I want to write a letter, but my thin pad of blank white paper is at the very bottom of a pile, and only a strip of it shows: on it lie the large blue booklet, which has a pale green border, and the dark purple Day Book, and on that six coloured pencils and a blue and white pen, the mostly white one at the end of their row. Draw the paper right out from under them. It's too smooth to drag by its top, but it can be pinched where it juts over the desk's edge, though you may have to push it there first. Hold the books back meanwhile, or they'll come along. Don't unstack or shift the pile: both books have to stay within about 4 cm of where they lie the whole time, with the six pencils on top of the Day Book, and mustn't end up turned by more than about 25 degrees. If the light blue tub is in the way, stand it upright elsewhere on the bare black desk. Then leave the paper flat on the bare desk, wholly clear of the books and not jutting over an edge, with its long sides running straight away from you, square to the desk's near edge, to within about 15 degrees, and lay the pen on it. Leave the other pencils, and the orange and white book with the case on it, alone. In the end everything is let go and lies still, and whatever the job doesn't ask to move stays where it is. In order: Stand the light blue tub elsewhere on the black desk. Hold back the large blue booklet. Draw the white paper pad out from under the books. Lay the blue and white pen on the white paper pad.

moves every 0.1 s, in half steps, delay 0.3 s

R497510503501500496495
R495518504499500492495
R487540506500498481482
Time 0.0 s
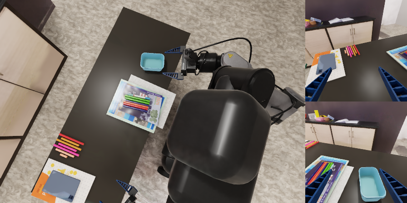C580 R513695334405528511511498599101e622659278 L453695191424526560563505578101e570664156

R482558510500498473485e526464601
R474572510502496466471e515462634
R473586507502496460479
R470580512502496461473e459556557
R469574516501498464484e444578537
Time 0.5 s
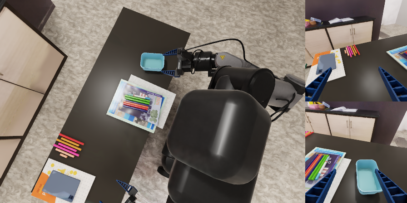C580 R511703338409540513512497599083e624656288 L453695191424526560563505578101e570664156

R473544515502498479486
R481522506501498489494
R492512502
R496504499
hold
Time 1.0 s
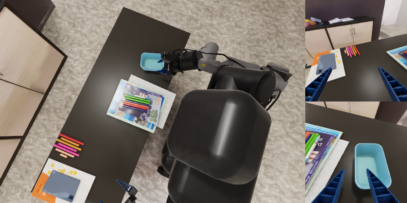C580 R506722340426566511508493599045e617665304 L453695191424526560563505578101e570664156

hold
R492508501
R484514501
R472522503500500500489
R463530503500500500489
R459532503499500503487
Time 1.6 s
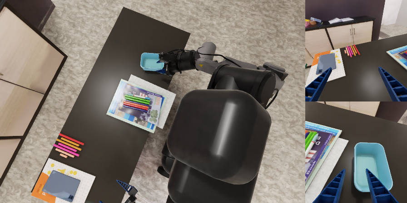C580 R504724341427567511508493599044e614668305 L453695191424526560563505578101e570664156

R456532501499500503492
R465526503500500500492
R473518500500500500495
R485508500500500500475
R494502500499500503477
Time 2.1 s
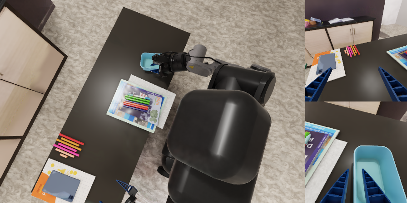C580 R496732342427567511508493599026e607675306 L453695191424526560563505578101e570664156

R500500500500500500490
hold
hold
hold
R500488500
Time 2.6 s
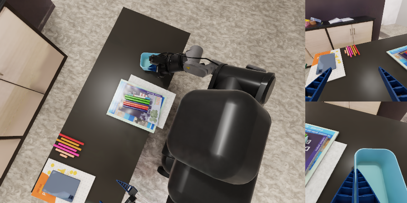C580 R493733342427567511508493599002e604677307 L453695191424526560563505578101e570664156

R500474500
R501464502
R501462504
R501476504
R499490504
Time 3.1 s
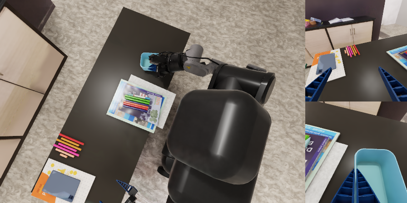C580 R493730341427568510508494599002e604677307 L453695191424526560563505578101e570664156

hold
R501498504
R501498504
R501498502
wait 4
R504498511501502502498
R507498523501504502498
R519500553502508499498
R526500574502512499498
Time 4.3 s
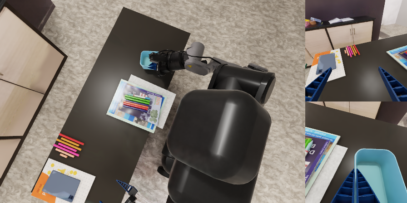C580 R493726342427567511508493599002e605676308 L453695191424526560563505578101e570664156

R534500600504518499498
R538500612504520499498
R538498618506520498498
R538496618506520498498
R536496614504518501498
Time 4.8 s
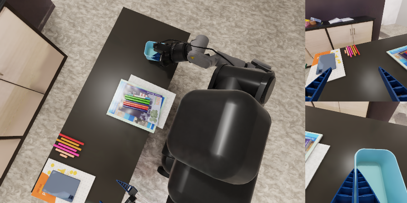C580 R499727359429567519519492598002e606673312 L453695191424526560563505578101e570664156

R534498613504518501498
R525514584504514499498e478508517
R514528556503508501498e477514507
R503532522
R500528506
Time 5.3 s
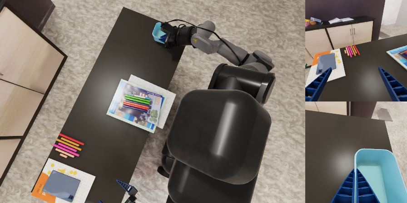C580 R509727387434567533535488593002e604671319 L453695191424526560563505578101e570664156

R494520495
R497516497
R495508497
R497506497
R498506494
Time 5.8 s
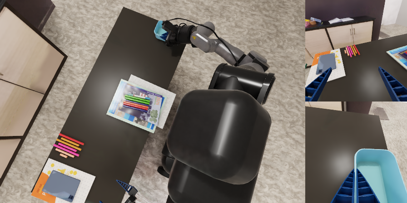C580 R511733392435567536537488592002e601673320 L453695191424526560563505578101e570664156

R498506494
R498506494
R499506496
R499504496
R499504496
R501504496
R501504496
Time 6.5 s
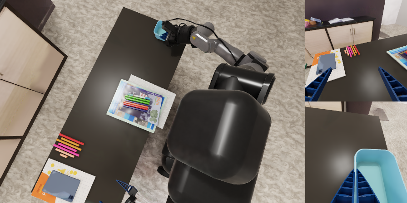C580 R510733393434566536537487592002e601673320 L453695191424526560563505578101e570664156

R501504496
R501504496
R501504496
R501504496
R501504496
R501504496
R501502497499500498529
R501502496499500498529
R508488498500500500523 L499504504494504500500
R516476497501502502506 L501506510488508502500e489474457
R536458487502502499508 L502512525476520503500e473466435
R550446473502500499507 L507524534465530501500
R551456444497496505506 L506526540453538503500
